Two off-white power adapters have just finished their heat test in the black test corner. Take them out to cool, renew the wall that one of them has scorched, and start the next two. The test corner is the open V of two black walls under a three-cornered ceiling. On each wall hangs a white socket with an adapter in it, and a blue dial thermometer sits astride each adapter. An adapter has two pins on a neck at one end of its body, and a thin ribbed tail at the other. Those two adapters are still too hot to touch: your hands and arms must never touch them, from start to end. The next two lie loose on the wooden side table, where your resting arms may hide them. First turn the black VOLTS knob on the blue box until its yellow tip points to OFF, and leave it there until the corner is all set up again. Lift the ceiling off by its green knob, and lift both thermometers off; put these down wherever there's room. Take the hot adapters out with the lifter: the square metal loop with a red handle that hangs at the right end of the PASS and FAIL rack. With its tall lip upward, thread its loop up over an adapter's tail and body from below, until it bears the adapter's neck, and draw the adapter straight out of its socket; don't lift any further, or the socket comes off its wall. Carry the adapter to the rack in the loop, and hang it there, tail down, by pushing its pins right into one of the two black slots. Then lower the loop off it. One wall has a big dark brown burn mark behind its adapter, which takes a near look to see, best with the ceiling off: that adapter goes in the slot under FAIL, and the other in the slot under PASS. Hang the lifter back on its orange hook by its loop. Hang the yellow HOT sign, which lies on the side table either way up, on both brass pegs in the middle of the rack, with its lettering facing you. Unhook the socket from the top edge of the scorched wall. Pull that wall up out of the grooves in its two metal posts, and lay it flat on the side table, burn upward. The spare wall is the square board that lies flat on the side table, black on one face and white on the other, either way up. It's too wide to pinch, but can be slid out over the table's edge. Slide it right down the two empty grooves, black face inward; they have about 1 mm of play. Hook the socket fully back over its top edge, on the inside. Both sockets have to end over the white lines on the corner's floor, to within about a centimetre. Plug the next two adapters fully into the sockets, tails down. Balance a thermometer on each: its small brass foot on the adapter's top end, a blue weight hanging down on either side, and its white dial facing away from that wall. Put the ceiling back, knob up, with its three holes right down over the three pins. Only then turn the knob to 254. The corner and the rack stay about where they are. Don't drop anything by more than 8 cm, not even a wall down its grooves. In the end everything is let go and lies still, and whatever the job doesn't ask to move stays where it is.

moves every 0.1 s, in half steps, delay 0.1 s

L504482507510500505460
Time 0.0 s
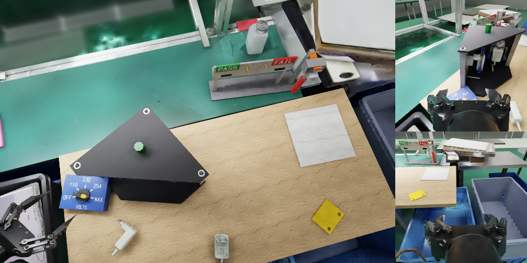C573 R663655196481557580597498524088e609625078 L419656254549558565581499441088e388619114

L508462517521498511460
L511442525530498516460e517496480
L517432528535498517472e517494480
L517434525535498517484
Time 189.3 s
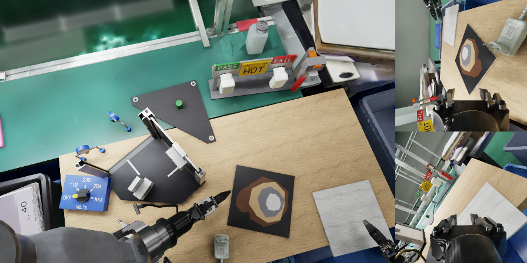C573 R608677241457530585558582500030e638577131 L517677259576545547462589475056e436556238

R506494459505518533500
R506494459505518533500
R508494461507518532500
R505498458505518533500
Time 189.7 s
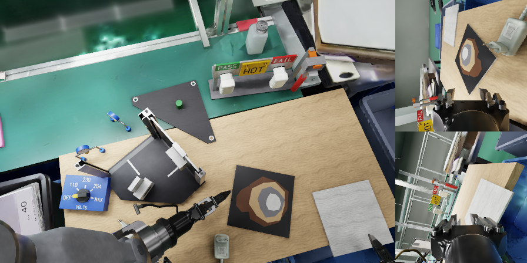C573 R609676232463516592535594498030e638580129 L517677259576545547462589475056e436556238

R506508456505518533500
R505520452505518533500
R505536455504516526500
R506544459503514521500
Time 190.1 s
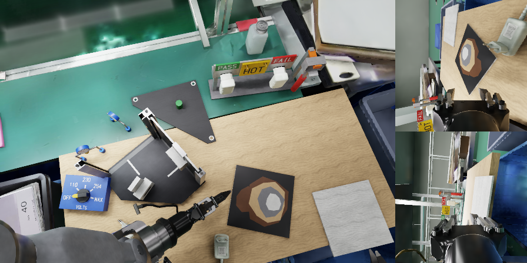C573 R610678223473504596511599499030e640588128 L517677259576545547462589475056e436556238

R506552468502510514500
R504558475500506508500
R505546482
R505532488501502501500
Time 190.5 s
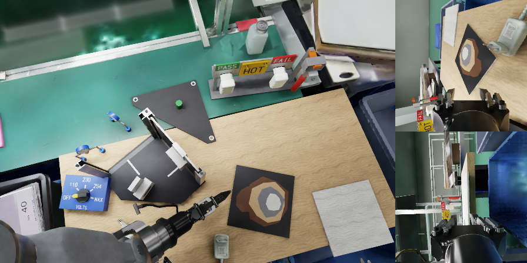C573 R609688217478501598500600499030e641600124 L517677259576545547462589475056e436556238

R504514496
R504504502
R504500502
R504500502
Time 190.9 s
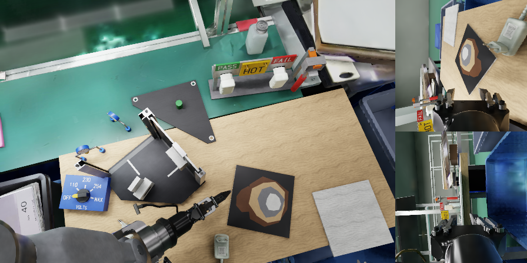C573 R610691215479500598499600499030e640604123 L517677259576545547462589475056e436556238

R504498502
R504498502
R504498502
R504498502
R504498502
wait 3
R496498528500502497500
R490496555500502494500
R486490559
R488492549
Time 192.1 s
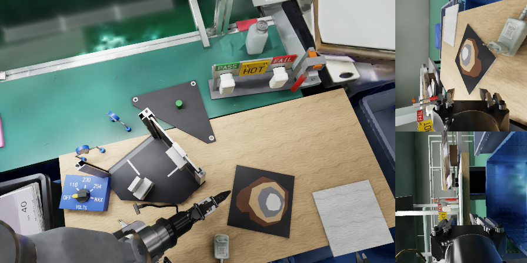C573 R609691222480502598502600499030e640605123 L517677259576545547462589475056e436556238

R490496533
R493494525
R495498512
R494498505
